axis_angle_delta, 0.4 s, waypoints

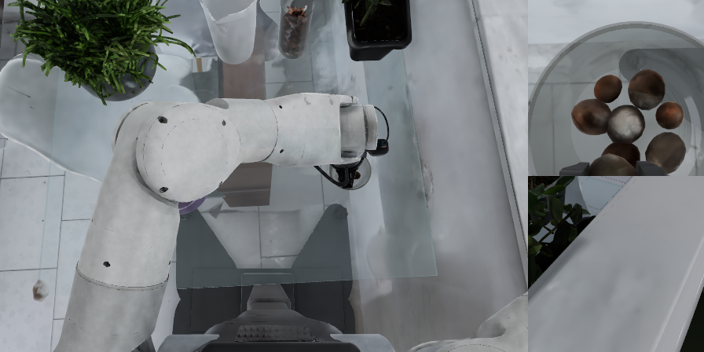R 563 -500 409, 72 41 -56, 50 -87 1, 79. L 367 -177 75, 2 -24 -97, -100 0 -2, 19. Camera 157 12 855, 22 0 -97, 0 -100 0

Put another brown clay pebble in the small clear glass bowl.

right gripper: 8.0
left position: 0.0 -0.7 -1.4; rotation: 0.60 -0.78 0.19 0.1; gripper: 0.7
